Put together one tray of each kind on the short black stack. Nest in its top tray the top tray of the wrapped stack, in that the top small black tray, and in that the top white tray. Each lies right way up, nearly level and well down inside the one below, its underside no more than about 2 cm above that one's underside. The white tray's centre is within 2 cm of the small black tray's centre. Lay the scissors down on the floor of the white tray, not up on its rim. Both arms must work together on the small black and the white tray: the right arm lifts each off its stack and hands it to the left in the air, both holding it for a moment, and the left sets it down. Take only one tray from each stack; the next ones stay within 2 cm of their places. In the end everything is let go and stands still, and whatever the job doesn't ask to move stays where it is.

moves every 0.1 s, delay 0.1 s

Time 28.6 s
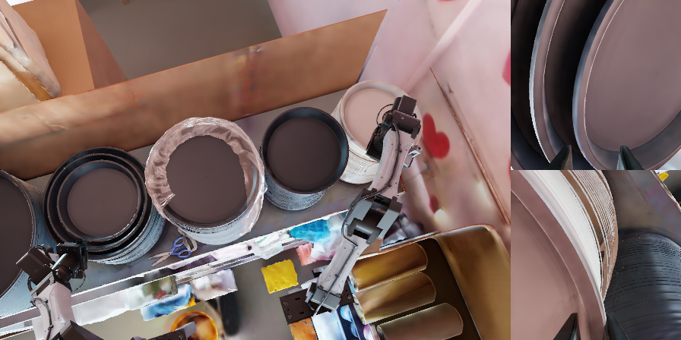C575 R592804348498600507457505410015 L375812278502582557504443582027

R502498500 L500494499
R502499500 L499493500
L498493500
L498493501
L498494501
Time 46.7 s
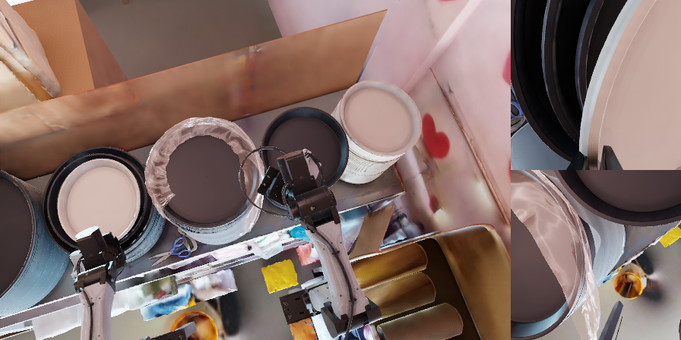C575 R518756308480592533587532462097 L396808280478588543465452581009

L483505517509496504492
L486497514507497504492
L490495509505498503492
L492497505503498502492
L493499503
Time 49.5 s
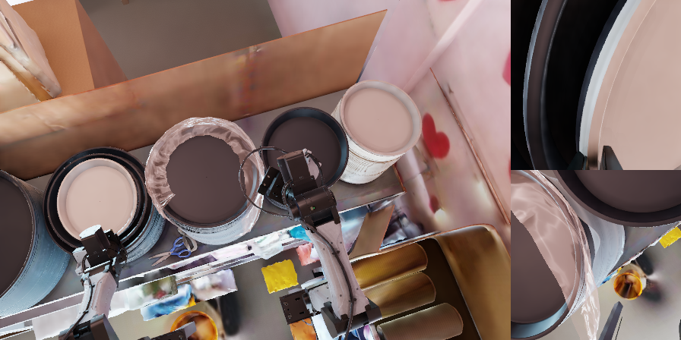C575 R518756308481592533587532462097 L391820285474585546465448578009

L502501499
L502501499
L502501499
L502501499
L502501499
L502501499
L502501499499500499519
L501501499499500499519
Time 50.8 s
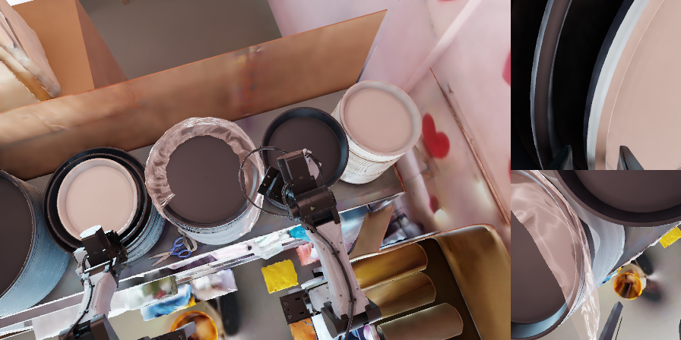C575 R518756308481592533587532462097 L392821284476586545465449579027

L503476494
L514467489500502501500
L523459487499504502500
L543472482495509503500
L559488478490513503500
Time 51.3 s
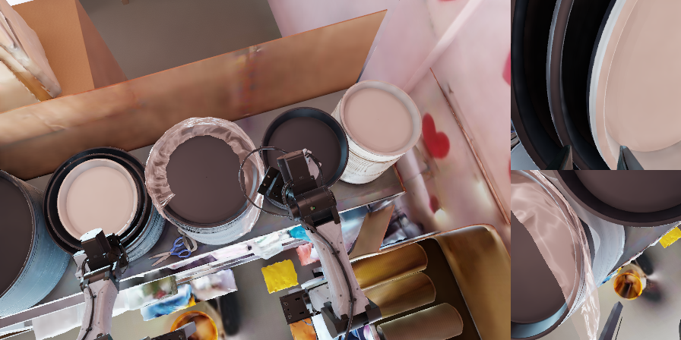C575 R518756308481592533587532462097 L397813281477586545469450581027

L566505473485514503500
L565517467483512503500
L547534469483505502500
L531546474485498501500
L511564483486490499500
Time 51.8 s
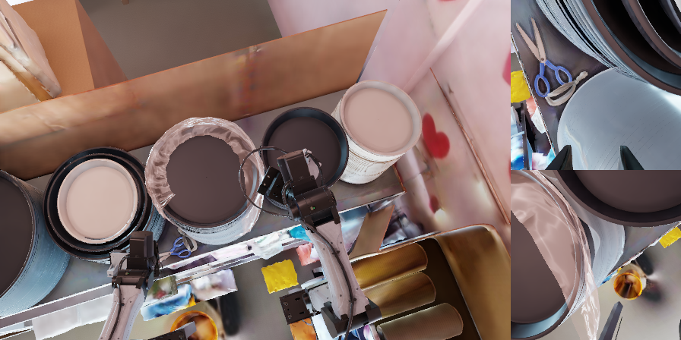C575 R518756308481592533587532462097 L424817273485593534491464593027

L501573491489486497500
L498575500493484495500
L499574507497484494500
L499571514500484493500
L498568520502484494500
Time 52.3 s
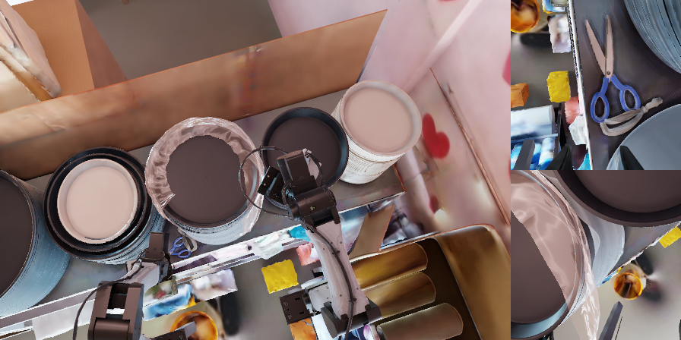C575 R518756308481592533587532462097 L425849266485599509477488597027

L497559531505485495500
L496554535507486496500
L496539529507488497500
L496528521506491498500
L498513510504493499500
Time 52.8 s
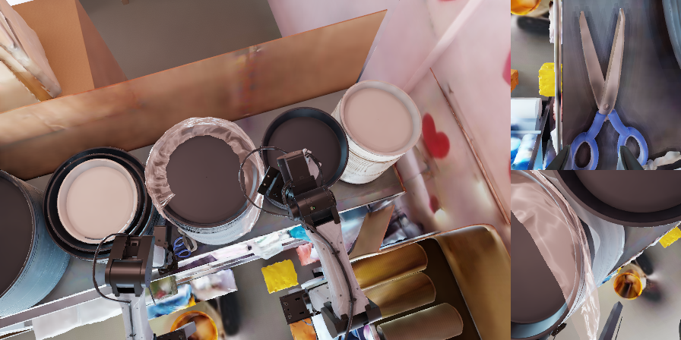C575 R518756308481592533587532462097 L424873273489599508463489592027

L498505506502495500500
L499501501501496500500
L499501499
L498502496
L498502496
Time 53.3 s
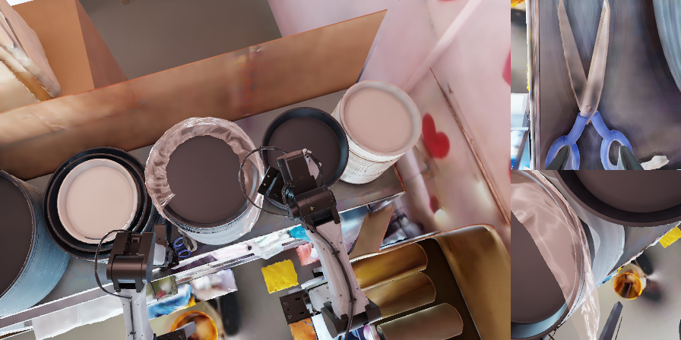C575 R518756308481592533587532462097 L424875276489599511460485590027

L499502495
L499502495
L498501496
L499501497
L499500497
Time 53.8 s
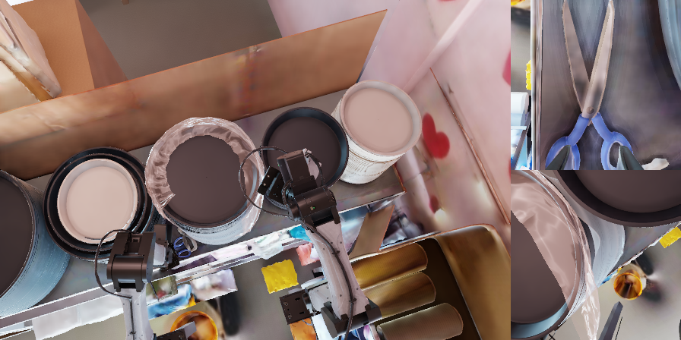C575 R518756308481592533587532462097 L424875276489599511458486590027

L499500497
L499500497
hold
hold
hold
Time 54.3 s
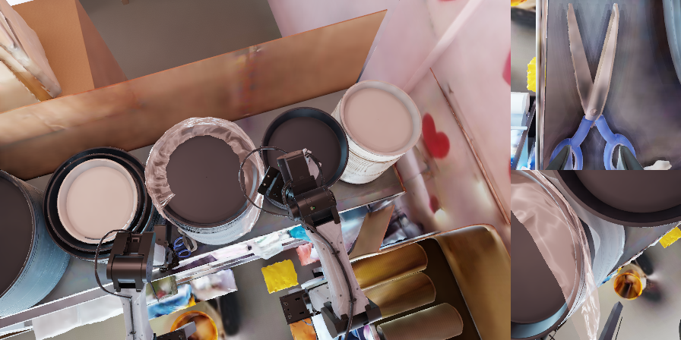C575 R518756308481592533587532462097 L424875275489599510458486590027

hold
L500505504499501500508
L500509509499501499508
L500514509500501499505
L500514507
L502514504
L502513506
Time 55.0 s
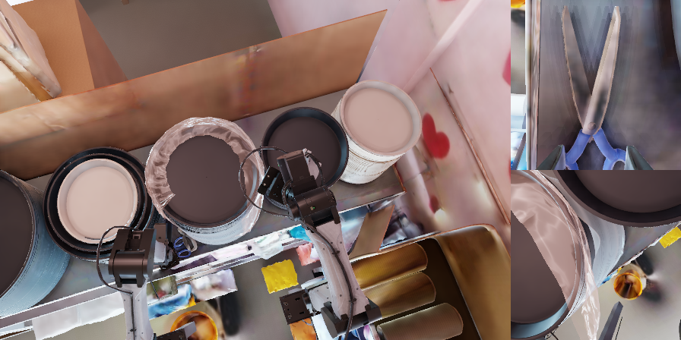C575 R518756308481592533587532462097 L423880275489599507457489590035

L502510509503501499500
L502509510503501499500
L502505510503501499500
L502503509503501499500
L502500508503501499500
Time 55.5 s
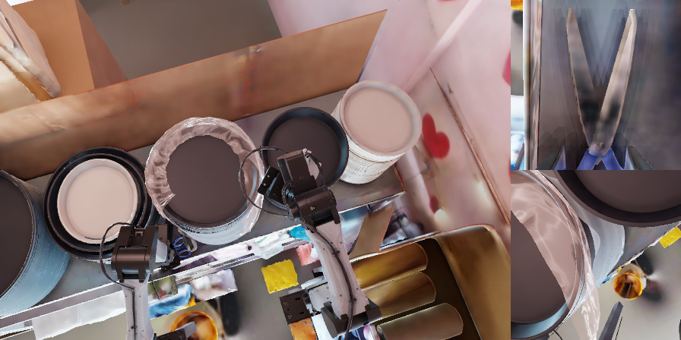C575 R518756308481592533587532462097 L423884275489599507457489590035

L502500508
L502500507
L502500507
L502500506
L502500505
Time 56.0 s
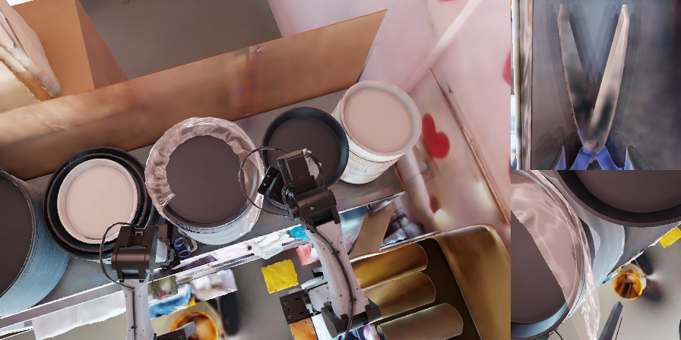C575 R518756308481592533587532462097 L423884277489599509457487589035

L502500502
hold
hold
hold
L501503498
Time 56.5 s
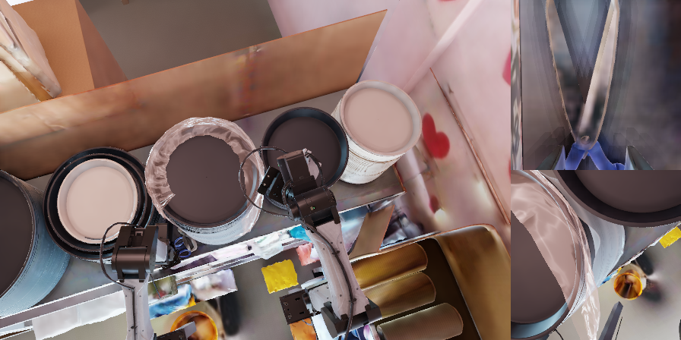C575 R518756308481592533587532462097 L423884278490599510458487590035

L501505498
L501506498
L501506500
L500505503
L500505505
L500505505
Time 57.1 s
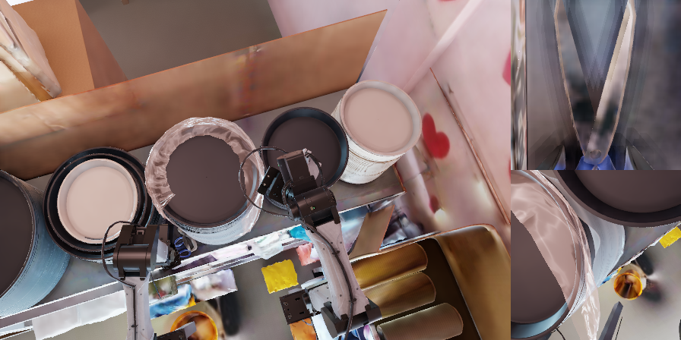C575 R518756308481592533587532462097 L423886277490599509458487590035

L500505505
L500505505
L500505503
L500505503
L500505503
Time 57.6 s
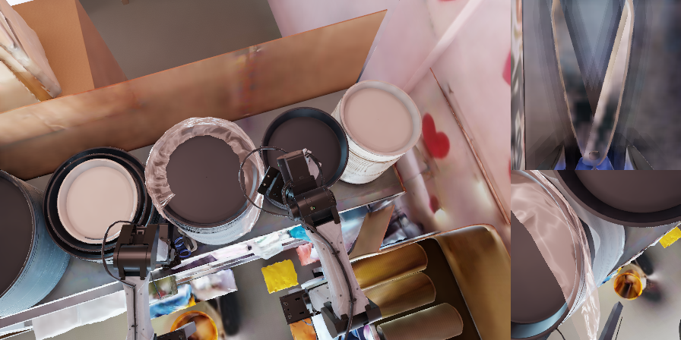C575 R518756308481592533587532462097 L423886277490599508458489590035

L500505503
L500505503
L500505503
L500505503
L500505503
L500505503
L500505503
L500505503
L500505503
L500505503501500501465
L500505503501500501465
L499504505502500501482
L498503506503499501483
L499503506503499501483
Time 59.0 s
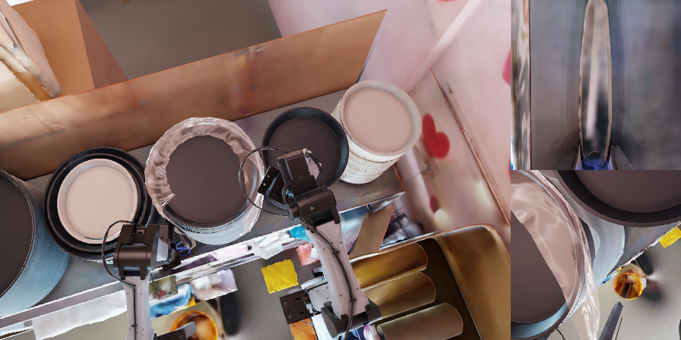C575 R518756308481592533587532462097 L424887276491599507458490590018

L499503506503499501483
L499503506
L499503506
L499503506
L499503506
L499503506
L499503506
L499503506
L499503506
L499503506
L498498501503502501490
L498493496503505501490
L499477491503506501490
L499462487501506501490
L501437487501504501490
L503421490501503500490
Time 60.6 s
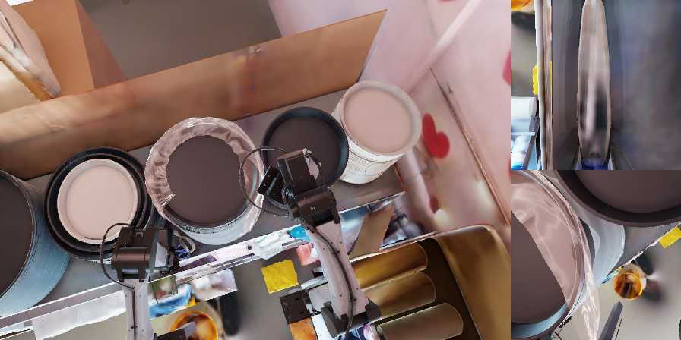C575 R518756308481592533587532462097 L423879273490599511463486592018

L504413490
L504412491
L504412490
L504414482495501500490
L504416477492500500490
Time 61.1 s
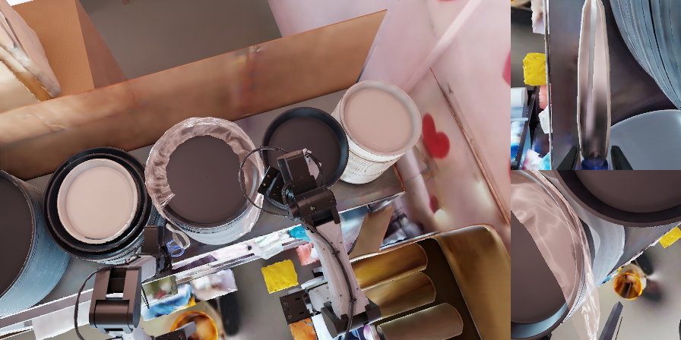C575 R518756308481592533587532462097 L424844274490598517464480591018

L503415478492500500490
L498419484492500500490
L493424486492500500490
L476445498492499500490
L461462509492499500490
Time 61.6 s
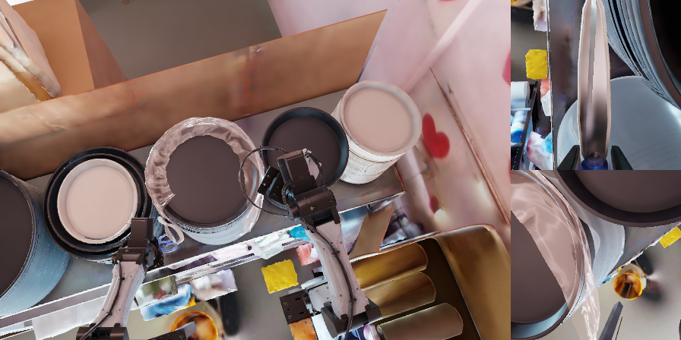C575 R518756308481592533587532462097 L423816276490598517464481591018

L446479524494499500490
L442489534494500500490
L442492541496502500490
L442490545498502500490
L443489545
